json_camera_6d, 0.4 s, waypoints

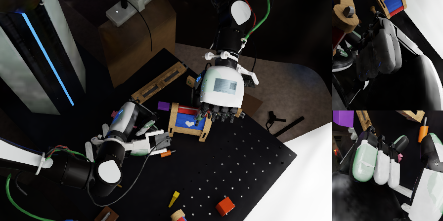R -30 67 920, 35 35 87, 14 90 -42, 21, tips 38 95 69, 39 49 74, 23 74 4, 40 72 -8, 55 70 -19. L 75 -1 864, -61 41 68, 0 85 -52, 16, tips 18 -92 79, 18 -48 81, 14 -73 18, 31 -73 7, 48 -74 -3. Camera 913, 0 -41 -91
{"right": {"position": [-0.030, 0.067, 0.920], "rotation": [0.926, -0.264, -0.268, 0.136, 0.899, -0.416], "gripper": 0.021, "thumb": [0.038, 0.095, 0.069], "index": [0.039, 0.049, 0.074], "middle": [0.023, 0.074, 0.004], "ring": [0.040, 0.072, -0.008], "little": [0.055, 0.070, -0.019]}, "left": {"position": [0.075, -0.001, 0.864], "rotation": [0.792, 0.321, 0.519, -0.002, 0.852, -0.523], "gripper": 0.016, "thumb": [0.018, -0.092, 0.079], "index": [0.018, -0.048, 0.081], "middle": [0.014, -0.073, 0.018], "ring": [0.031, -0.073, 0.007], "little": [0.048, -0.074, -0.003]}}

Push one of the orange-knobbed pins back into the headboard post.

{"right": {"position": [-0.023, 0.077, 0.946], "rotation": [0.928, -0.273, -0.254, 0.150, 0.897, -0.415], "gripper": 0.028, "thumb": [0.038, 0.095, 0.069], "index": [0.039, 0.050, 0.073], "middle": [0.023, 0.075, 0.004], "ring": [0.040, 0.072, -0.008], "little": [0.055, 0.070, -0.020]}, "left": {"position": [0.075, -0.001, 0.864], "rotation": [0.792, 0.321, 0.520, -0.002, 0.852, -0.523], "gripper": 0.000, "thumb": [0.018, -0.092, 0.079], "index": [0.018, -0.048, 0.081], "middle": [0.014, -0.073, 0.018], "ring": [0.031, -0.073, 0.007], "little": [0.048, -0.074, -0.003]}}
